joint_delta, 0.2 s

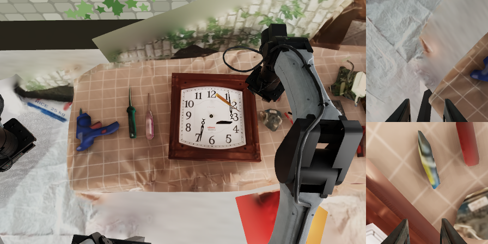R joints 3 137 122 -68 6 38, 492 -190 56, 12 -10 -99, -57 -82 1, 30. L joints 41 84 75 -68 -8 -13, 212 414 168, 8 26 -96, 82 -57 -9, 31. Camera 101 16 702, 39 4 -92, 10 -99 0

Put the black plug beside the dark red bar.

R545439439482504684501 L500500500500500500501
